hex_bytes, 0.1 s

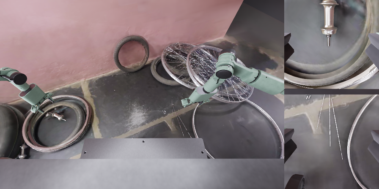R 283 685 394, -2 99 16, 99 0 15, 75. L -644 798 448, 0 100 1, 40 -1 92, 75. Base. Camera 978, -1 83 56, 100 1 0

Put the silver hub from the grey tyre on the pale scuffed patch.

7EC7E586480F7FB7FD0007E97AD88E8267FB813000800800800
